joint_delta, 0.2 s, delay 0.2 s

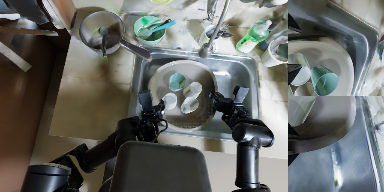R joints 11 -23 -9 -107 -35 53 7, 445 -312 65, 69 25 -68, 9 -96 -26, 21. L joints 3 16 -46 -125 65 25 78, 339 -6 155, 67 -6 -74, 19 -95 26, 56. Camera 138 31 985, 27 2 -96, 12 -99 2

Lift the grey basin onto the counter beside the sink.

R497491494511501497507479
